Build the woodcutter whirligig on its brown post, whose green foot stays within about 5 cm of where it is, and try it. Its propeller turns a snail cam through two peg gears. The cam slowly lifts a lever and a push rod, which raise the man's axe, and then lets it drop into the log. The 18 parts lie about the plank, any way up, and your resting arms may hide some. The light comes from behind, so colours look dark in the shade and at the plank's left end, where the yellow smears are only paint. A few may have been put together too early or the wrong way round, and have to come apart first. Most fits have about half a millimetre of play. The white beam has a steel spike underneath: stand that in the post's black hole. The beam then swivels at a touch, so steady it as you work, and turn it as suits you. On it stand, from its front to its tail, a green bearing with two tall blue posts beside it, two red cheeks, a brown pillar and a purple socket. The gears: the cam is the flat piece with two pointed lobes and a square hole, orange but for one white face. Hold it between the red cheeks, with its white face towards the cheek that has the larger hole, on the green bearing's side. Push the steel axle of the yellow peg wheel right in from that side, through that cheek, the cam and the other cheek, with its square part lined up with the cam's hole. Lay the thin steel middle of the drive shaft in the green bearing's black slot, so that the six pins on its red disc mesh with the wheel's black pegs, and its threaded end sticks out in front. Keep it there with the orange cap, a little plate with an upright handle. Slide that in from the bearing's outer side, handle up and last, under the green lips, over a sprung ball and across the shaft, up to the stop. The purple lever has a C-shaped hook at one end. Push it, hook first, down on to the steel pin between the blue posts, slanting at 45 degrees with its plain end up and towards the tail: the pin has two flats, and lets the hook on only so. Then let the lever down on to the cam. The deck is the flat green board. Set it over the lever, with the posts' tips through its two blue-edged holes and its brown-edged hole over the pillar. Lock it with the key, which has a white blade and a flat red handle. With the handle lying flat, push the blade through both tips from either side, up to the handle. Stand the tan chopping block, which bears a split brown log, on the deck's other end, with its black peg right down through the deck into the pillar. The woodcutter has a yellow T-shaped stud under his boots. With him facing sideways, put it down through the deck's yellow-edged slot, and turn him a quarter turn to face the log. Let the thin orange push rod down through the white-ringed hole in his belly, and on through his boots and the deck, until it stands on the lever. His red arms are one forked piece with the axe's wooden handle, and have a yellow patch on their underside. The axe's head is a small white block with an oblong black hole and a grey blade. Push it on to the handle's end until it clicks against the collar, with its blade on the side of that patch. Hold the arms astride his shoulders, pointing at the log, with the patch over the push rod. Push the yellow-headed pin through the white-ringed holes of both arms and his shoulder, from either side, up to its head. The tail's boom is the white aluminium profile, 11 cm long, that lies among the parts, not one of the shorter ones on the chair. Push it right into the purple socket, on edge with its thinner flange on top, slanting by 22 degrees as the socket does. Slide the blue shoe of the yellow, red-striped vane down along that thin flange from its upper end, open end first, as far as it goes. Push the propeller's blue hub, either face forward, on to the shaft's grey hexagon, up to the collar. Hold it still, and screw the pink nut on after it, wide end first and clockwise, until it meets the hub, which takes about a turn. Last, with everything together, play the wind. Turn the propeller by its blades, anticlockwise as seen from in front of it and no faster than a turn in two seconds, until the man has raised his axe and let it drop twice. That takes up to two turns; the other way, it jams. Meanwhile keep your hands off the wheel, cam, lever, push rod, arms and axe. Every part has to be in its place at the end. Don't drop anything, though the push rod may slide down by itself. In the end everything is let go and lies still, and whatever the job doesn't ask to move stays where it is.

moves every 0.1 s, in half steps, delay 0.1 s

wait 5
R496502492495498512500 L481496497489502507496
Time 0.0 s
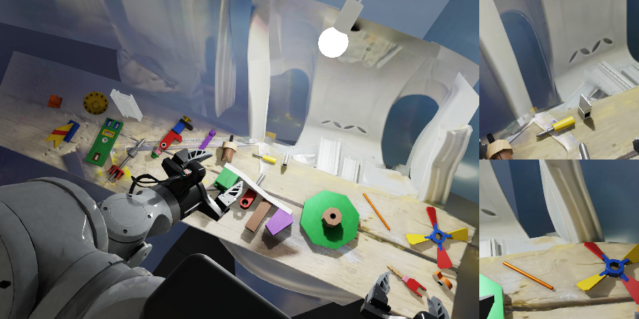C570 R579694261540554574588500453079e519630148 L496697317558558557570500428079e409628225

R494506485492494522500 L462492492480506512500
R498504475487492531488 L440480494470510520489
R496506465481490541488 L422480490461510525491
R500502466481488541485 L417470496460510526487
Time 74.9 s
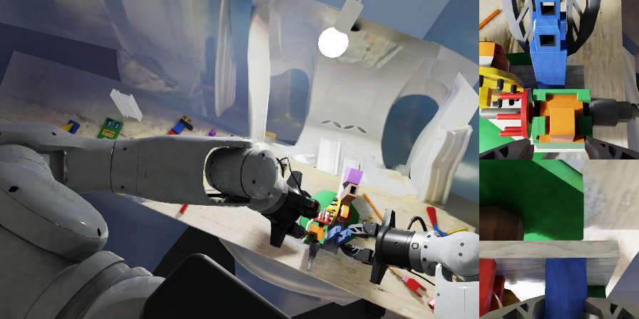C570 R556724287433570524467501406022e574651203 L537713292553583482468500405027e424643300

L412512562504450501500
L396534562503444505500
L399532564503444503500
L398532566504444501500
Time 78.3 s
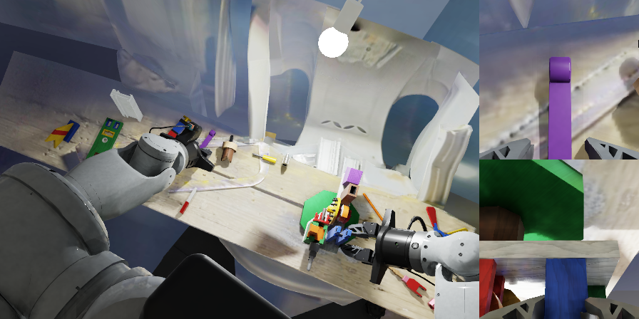C570 R556724287433570524467501406022e574651203 L479746348530584546583500445027e413647271

L500500500498500499472
L499500502500500500485
L499500502500500500490
L499500502500500500490
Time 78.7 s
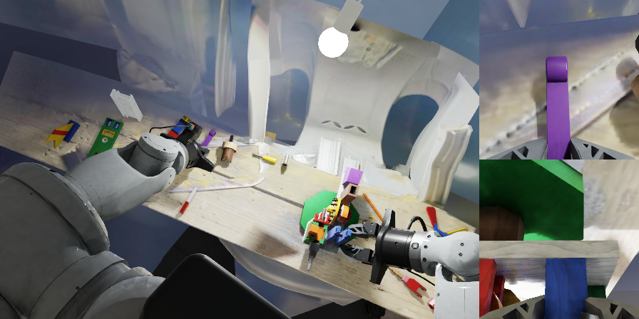C570 R556724287433570524467501406022e574651203 L480746347531584545583500444011e413647271

L499500502500500500490
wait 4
L499486502
L500470500
L511442496505510504490
L519424490509518508490
L539422481518536513490
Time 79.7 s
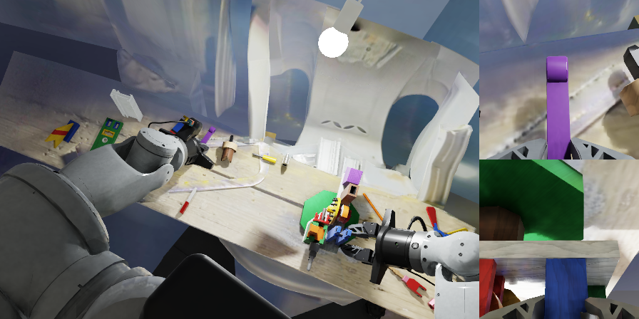C570 R556724287433570524467501406022e574651203 L480739347530584545581502441011e410644272

L554432470523550519490
L561440462523556522490
L562440463525556521490
L562438466525556521490
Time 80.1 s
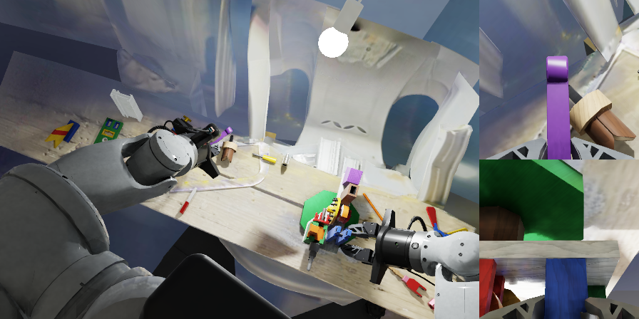C570 R556724287433570524467501406022e574651203 L489725343534581548555524420011e404637278

L565440463523556519490
L565438466526554519490
L562438466527554520490
L563438462526554519490
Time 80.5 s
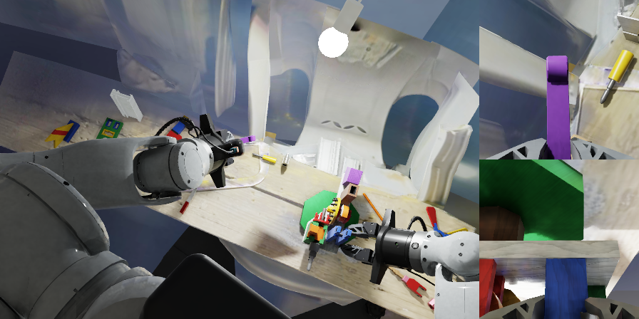C570 R556724287433570524467501406022e574651203 L501713337540578548516546412011e404631289

L564436465529554519490
L564438465530554517490
L564440465530552517490
L564446465529552519490
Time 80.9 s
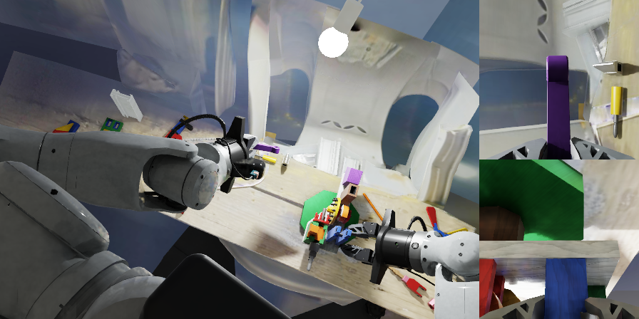C570 R556724287433570524467501406022e574651203 L513701330547574547476563426011e407627301

L565450463529554519490
L569470464526554522490
L574490458522552526490e566524540
L577502458516550531490e586534538
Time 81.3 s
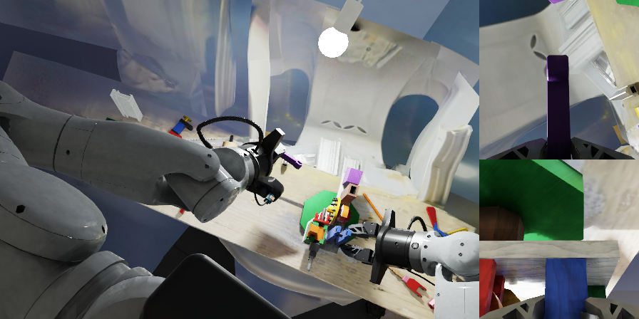C570 R556724287433570524467501406022e574651203 L525694323552574543441567455011e417626311

L573508460510548537490
L575506466511546540490
L577506468509546542490
L574506468508544540490
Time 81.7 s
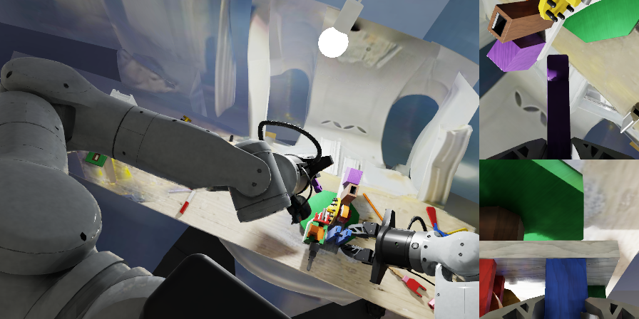C570 R556724287433570524467501406022e574651203 L539697314541586531413547484011e437631319

L571506471509544542490
L570510470508544543490
L571510471508544543490
L560516466506538539490
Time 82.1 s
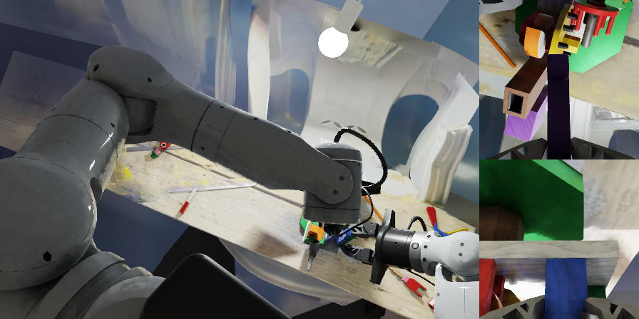C570 R556724287433570524467501406022e574651203 L552699307521595525403517517011e465630322

L549522463506534534490e622464479
L523524472505518519490e576464491
L508516491506506505490
L497512495
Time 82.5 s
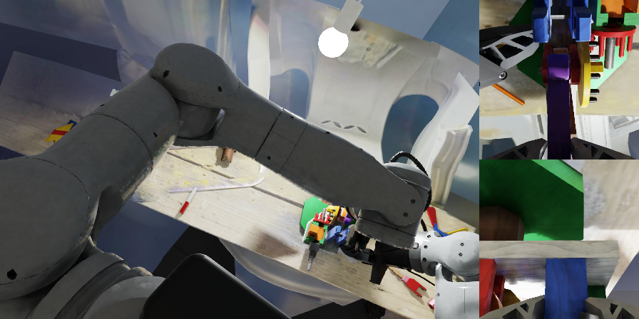C570 R556724287433570524467501406022e574651203 L560703301508597525406499534011e485626319

L501504493e504494501
Le503492503
hold
hold
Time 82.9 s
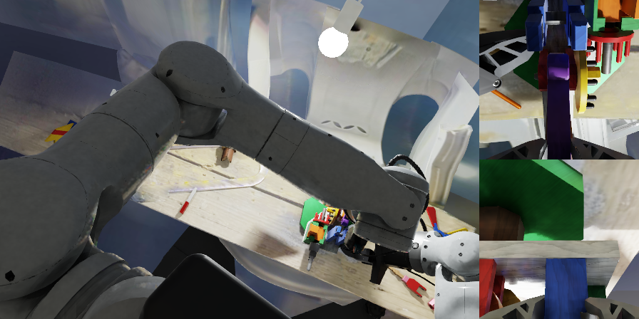C570 R556724287433570524467501406022e574651203 L559704301507596525406498535011e486625319

hold
hold
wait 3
L498502499500498497490
L497504497
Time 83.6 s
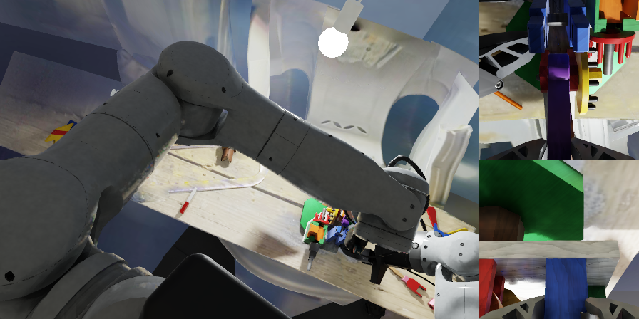C570 R556724287433570524467501406022e574651203 L560704300508596525406498534011e486624319

L494504498e506478508
L495504496e512470510
L498502499
L498508493
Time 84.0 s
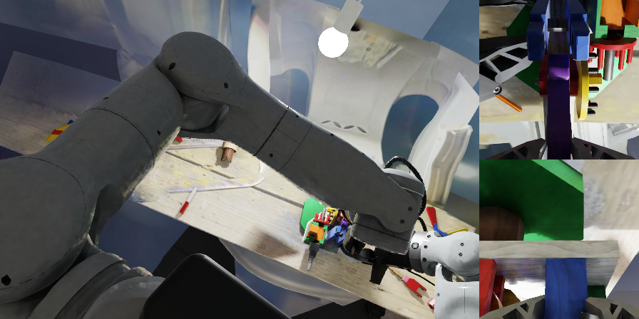C570 R556724287433570524467501406022e574651203 L559705300508596525406499533011e487622320

L496510489
L496510489e516478503
L496508492e519472505
L498504499
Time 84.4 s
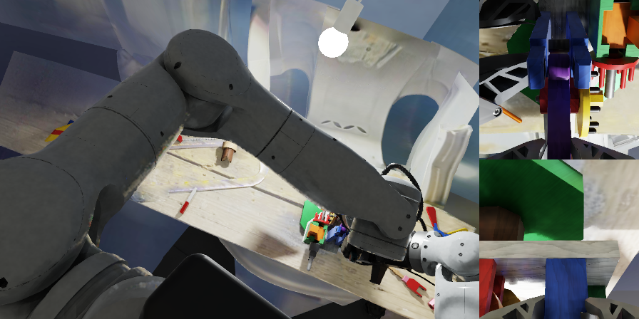C570 R556724287433570524467501406022e574651203 L558707297508597524406499533011e488620320

L497508495
L496508492
L496508492e514484499
L496510489e517482499
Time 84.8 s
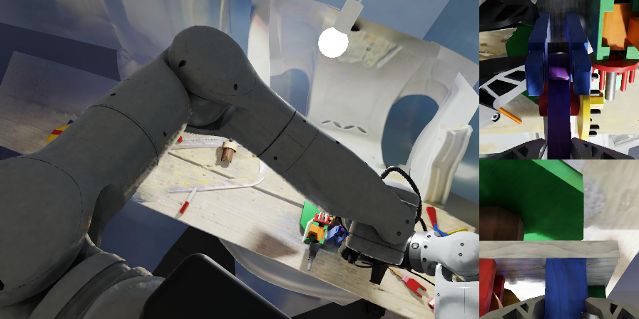C570 R556724287433570524467501406022e574651203 L558708297508596525406500533011e490618320

L496506492
L495508491
L496510489
L496510489e511492496
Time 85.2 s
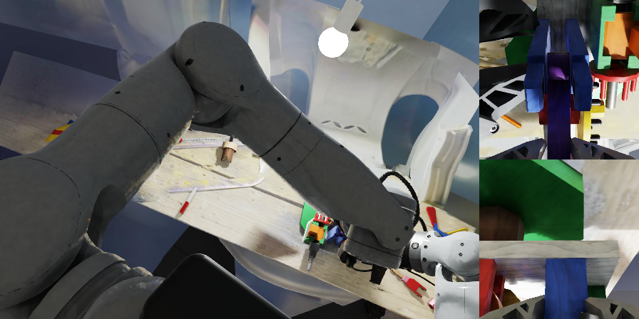C570 R556724287433570524467501406022e574651203 L558709296509596526406499534011e492616320

L496506492e511490499
hold
hold
L498502496
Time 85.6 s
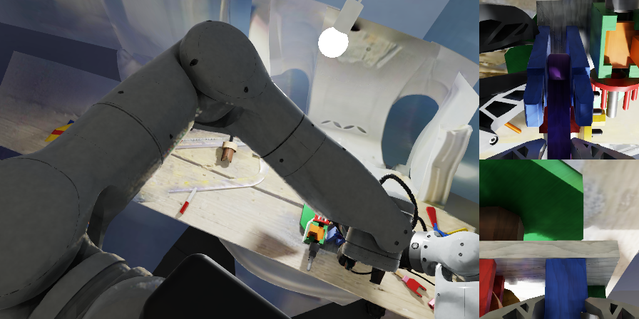C570 R556725287433570524467501406022e574651203 L557710295508596526406499534011e492615320

L498502496
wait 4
L502506501485500506490
L502512507468500510490
L502514507461498512490
L502514507460498513490
L500510506477498509490
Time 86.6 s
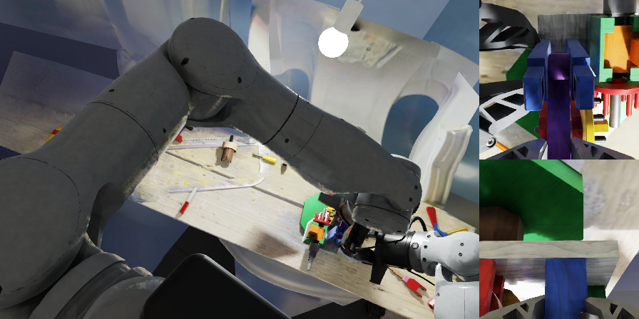C570 R556725287433570524467501406022e574651203 L558712296502600505406500535011e490616321

L499510504481498507490
L500510503475500508490
L500510506475498508490
L500510503477498509490
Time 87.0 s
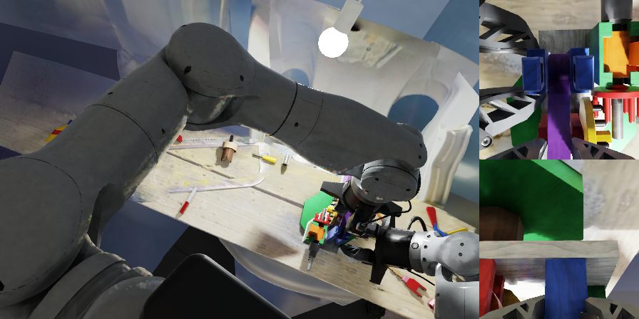C570 R556725287433570524467501406022e574651203 L558714297496599487406500535011e490618321

L500512503473498511490
L500512503477498509490
L500506503488498505490
hold
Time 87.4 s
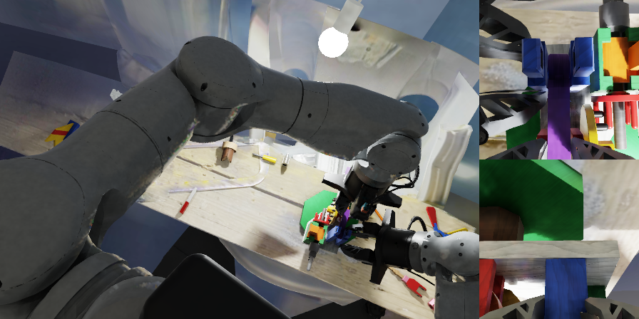C570 R556725287433570524467501406022e574651203 L558716297490595472406500534011e492620318

hold
hold
hold
L499500502500500500514
L499500502500500500506
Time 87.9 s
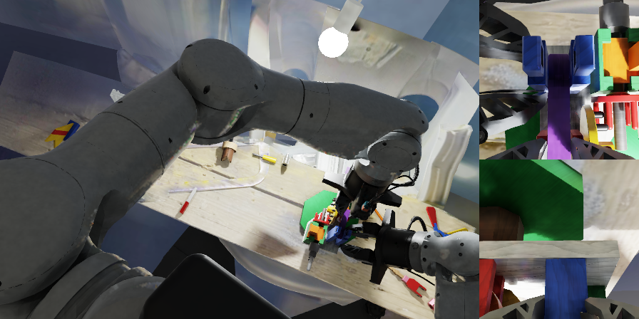C570 R556725287433570524467501406022e574651203 L558716297490595471406500534012e493621317

hold
hold
hold
hold
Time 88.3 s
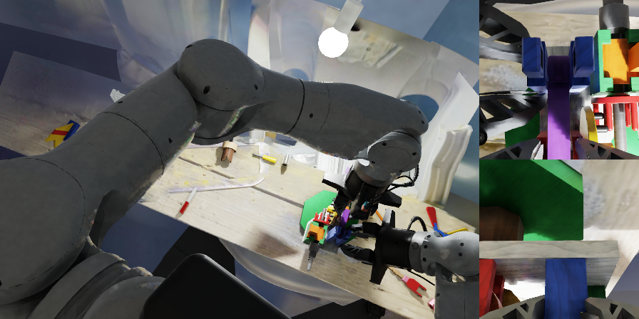C570 R556725287433570524467501406022e574651203 L558716297489595471406500534017e493621318

hold
L500486506
L502470510
L498452522503492500500
L488440527504486501500
L447470532508466506513
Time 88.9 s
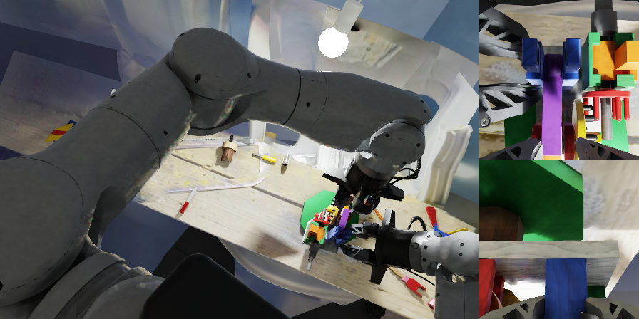C570 R556725287433570524467501406022e574651203 L557710299490595471405499530017e489618321

L415502530509448511513e415482546
L393520528508442515519e401490540
L393520528511444515512
L394520523510442513516
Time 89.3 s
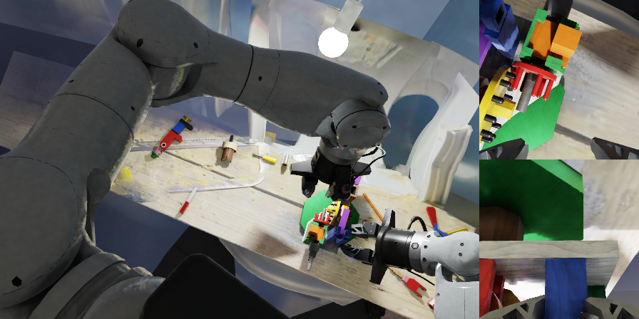C570 R556725287433570524467501406022e574651203 L540709307492596475401490493036e473615329

L391522521510442513511
L393522522510442513511
L394522521508440512506
L394522523508440512509
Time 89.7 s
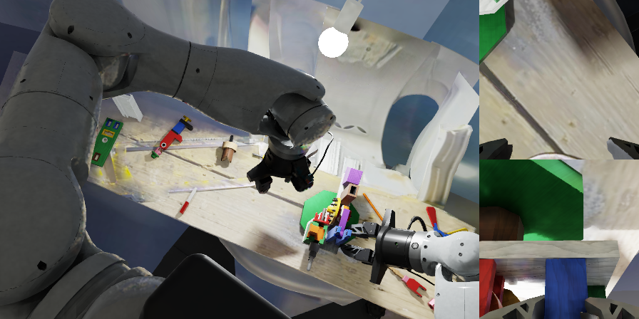C570 R556725287433570524467501406022e574651203 L519714312493598479415484450052e452615330

L394522523509440511507
L396522525508440509508
L394522523506440508505
L394522526509438508500
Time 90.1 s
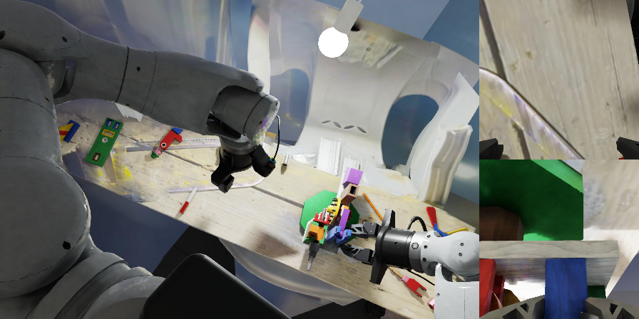C570 R556725287433570524467501406022e574651203 L498718318495598483446483418062e432615326

L393522525508438509500
L393522522508438509500
L393522525509438508500e428488452
L390522525508438506500
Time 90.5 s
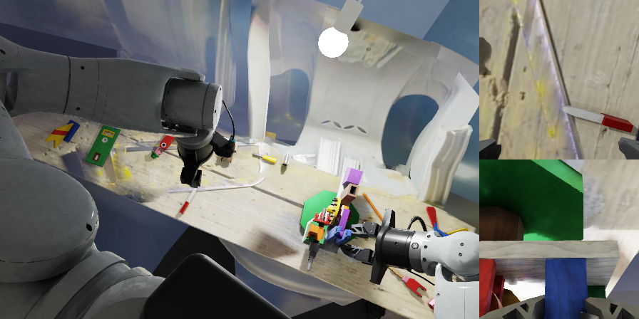C570 R556725287433570524467501406022e574651203 L477722324497599488489487401063e416613318

L389522527506438508500
L388522531506438508500
L388522531508438506500
L385524531508438506500
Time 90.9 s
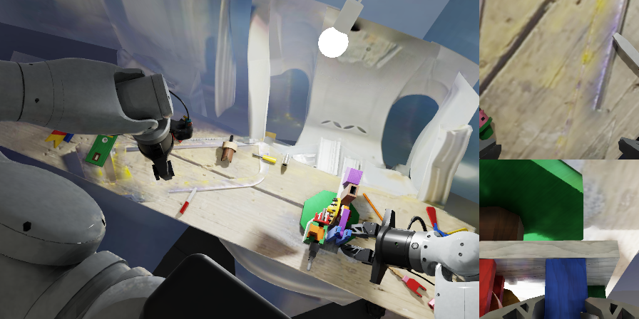C570 R556725287433570524467501406022e574651203 L456726330499600491534492406063e405607311

L383524530508440506500
L385522531507438504500
L383522530507438504500
L379524529508438506500
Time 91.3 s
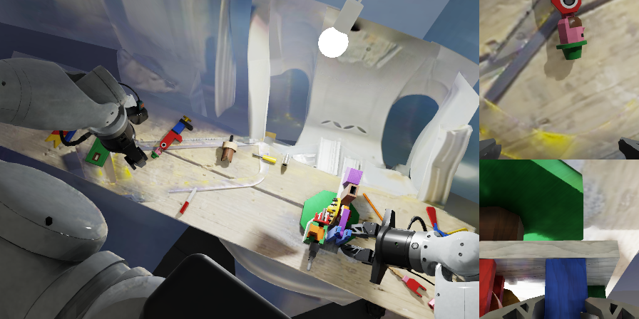C570 R556725287433570524467501406022e574651203 L436731336501600496572496431063e401601308

L380524528505438507500
L405518522503454505500
L428512518505468504500
L465506507503484503500
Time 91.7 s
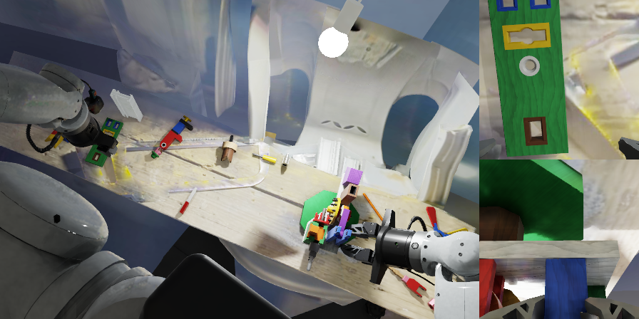C570 R556725287433570524467501406022e574651203 L417734341500600500593500463063e400599307

L482502500
L496500499
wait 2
L502518510
L505532519498500499500
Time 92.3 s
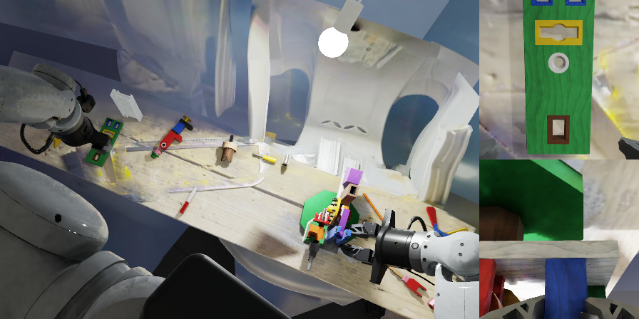C570 R556725287433570524467501406022e574651203 L413735342499600501594501467063e400600307

L509530521
L505524519
L504522514
L507522511
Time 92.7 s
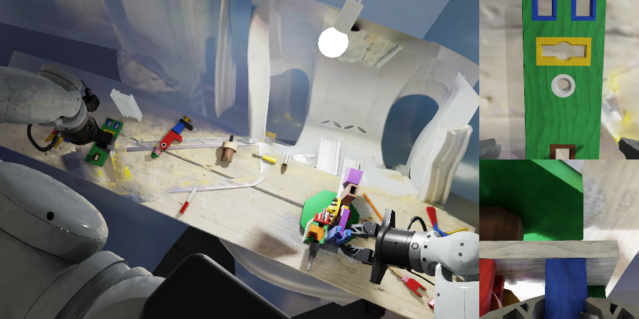C570 R556725287433570524467501406022e574651203 L414741345499600500594501467063e402606308

L502516510
L503514505
L502514504
L503514503
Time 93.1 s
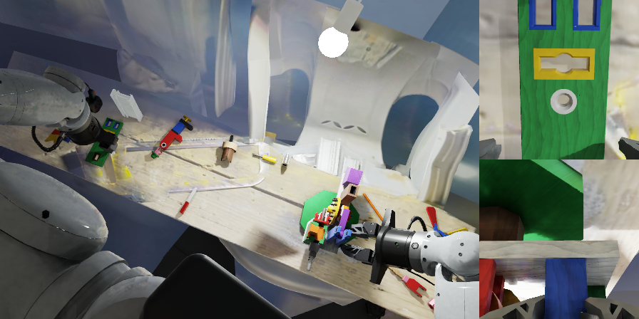C570 R556725287433570524467501406022e574651203 L414744346499600500594501467063e404610308

L503514503
L502512501
L502508501
hold
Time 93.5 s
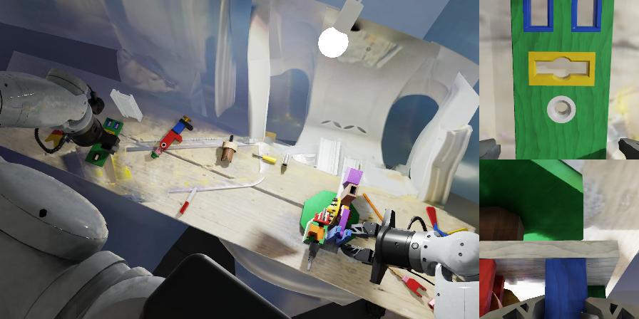C570 R556725287433570524467501406022e574651203 L414747346500600500594500467063e405612308

L502502501498502499460
L503502500498502499460
L501502498500500500460
L504502498500500500460
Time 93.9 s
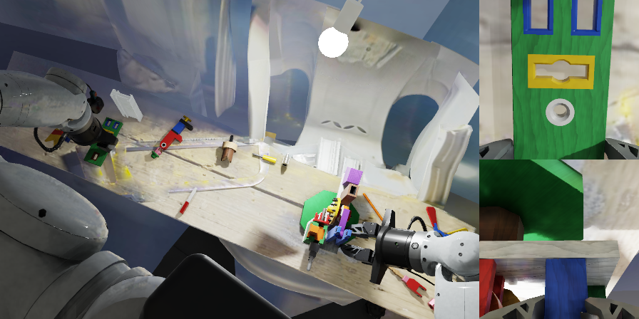C570 R556725287433570524467501406022e574651203 L414747347500600500594500467046e405612308

L504502498500500500460
L504502498500500500460
L504502498
L504502498
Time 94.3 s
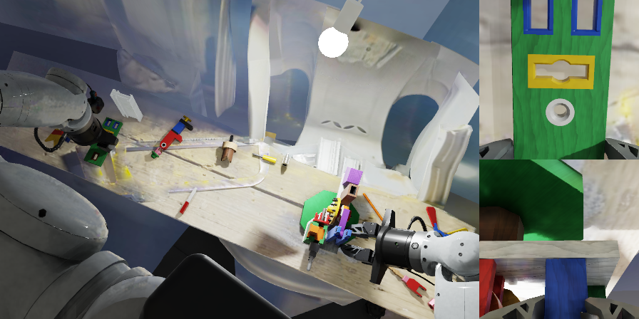C570 R556725287433570524467501406022e574651203 L414747347500600500594500467046e405612308

L504502498
L504502498
L504502498
L504502498
L504502498
L504502498
L504486498
R500500500500498500490 L504470498
L512444495506508500490
R502500501500496500490 L526428488508516499490
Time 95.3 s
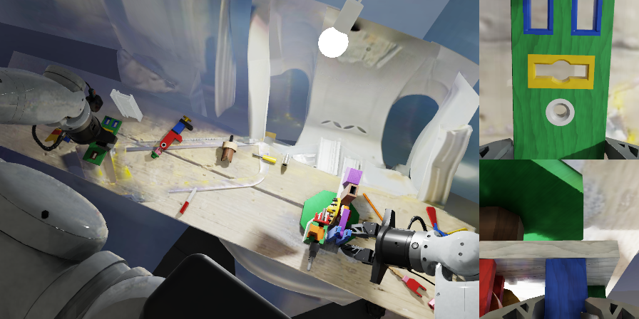C570 R556725287433571523468500405022e574651203 L414742346499600501594501466046e403608308

R503500500500494500490 L560428466520534498490
L585434454529550496490
R502500501500496500490 L601438433529556496490
R503500500500494500490 L595438436531556497490
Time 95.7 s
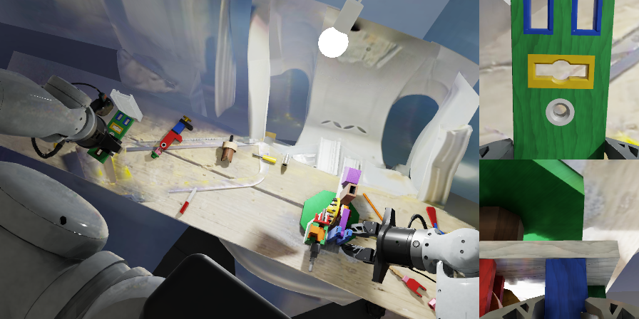C570 R557725287432571521470500404022e574651205 L426728342502598519582509443046e399593307

R503500500500494500490 L595438436529554496490
R502500501500494500490 L592438437528554498490
R502500501 L591438438528554498490
R502500501502496501490 L591438438528552498490
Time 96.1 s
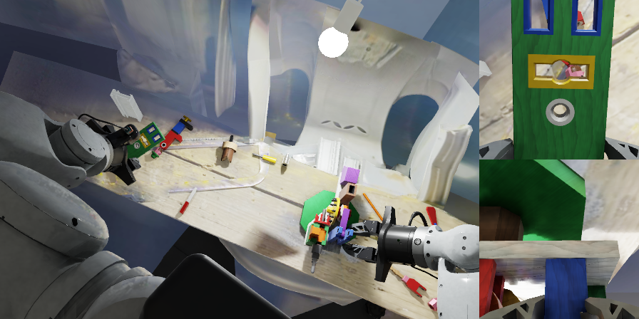C570 R557724287432571519474500403022e575650207 L444714332514591539553526420046e398585305

R503502500502494501490 L590440440524552499490
L590440440521552500490
R502500501500496500490 L590438445520550501490
R502500501500496500490 L589440444517550504490e508498512
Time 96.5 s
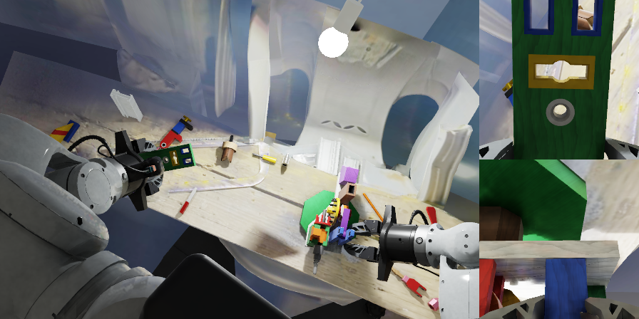C570 R558725287431570517477501403022e575650209 L463702321531582547520543412046e398584306

R502500501500494500490 L600450453517552504490e507516511
L608462458516554506490
R502500501500496500490 L618478468514552509490
R502500501500494500490 L622490479514550509490
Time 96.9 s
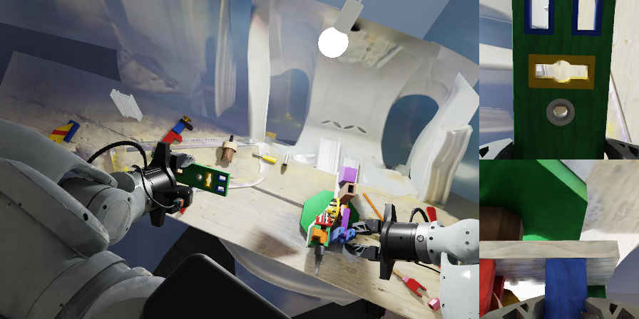C570 R558725287430570515480501402022e576650211 L482694312544579542483553417046e399589307

R502500501 L626496493511548512490
R502500501500496500490 L622502498509548518490
R502500501500494500490 L628502503506550524490
R502500501 L632504501504554529490e609624547
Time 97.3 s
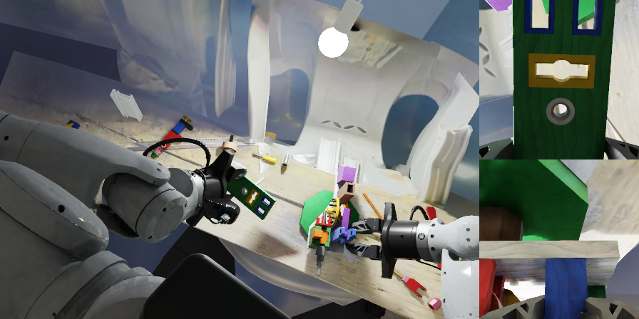C570 R559725287430570512483501401022e576649213 L504694308547583529450553432046e404610307

R502500501500496500490 L641504500503560537490e652612568
R502500501500494500490 L648504501501564543490e691592577
R502500501 L652502505501566545490e721562579
R502500501500496500490 L650500508503566547490e736526570
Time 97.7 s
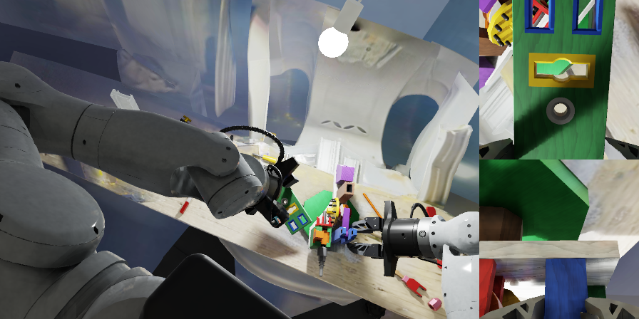C570 R559725287430570510487500401022e576649215 L526698304535593511418536455046e427627316

R502500501501494498490 L640496513503558539490e721490544
R503500503 L621504508500550537490
R502500501500496500490 L599514507500540531490
R502500501500496500490 L581524506499534526490
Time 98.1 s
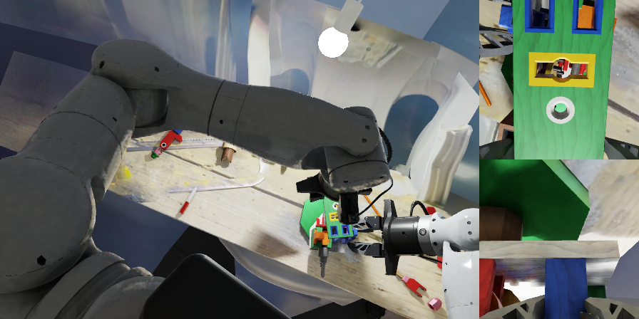C570 R559725287430571508490501401022e577648216 L552699303509600500401509494046e468628323

R502500501 L540530508500516516490e577466492
R502502501502496501490 L513526506e532468506
L497514516
L499504504
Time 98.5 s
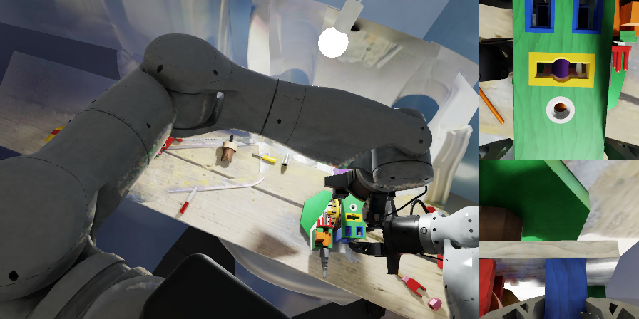C570 R560725287429570506493501400022e577648218 L559704304500600499400500504046e483623321

L504498501
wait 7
L500504500
L502508501
L500512500
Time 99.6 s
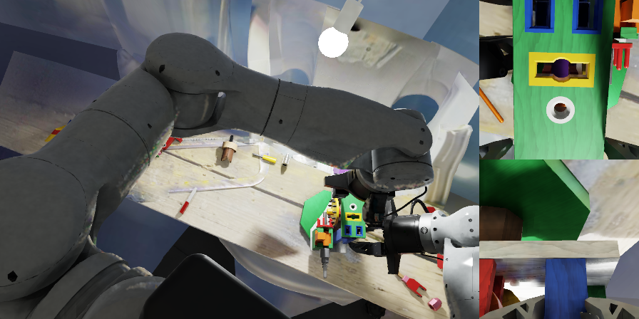C570 R560725287429570506493501400022e577648218 L559704304500600500400500504046e484623321

L498514499e508482506
L498514499e509478508
L498512509
L498514506
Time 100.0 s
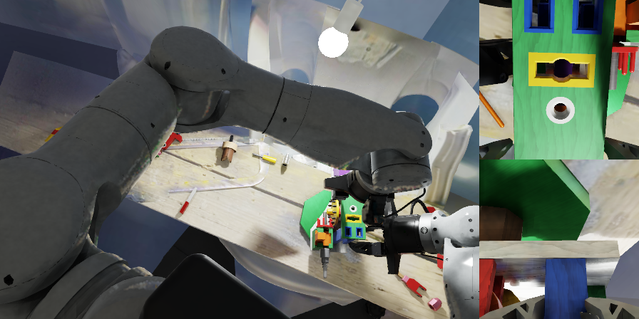C570 R560725287429570506493501400022e577648218 L560706304500600499400500504046e485621322

L499514502
L500516500e506490502
L500514500e507488504
L499512502
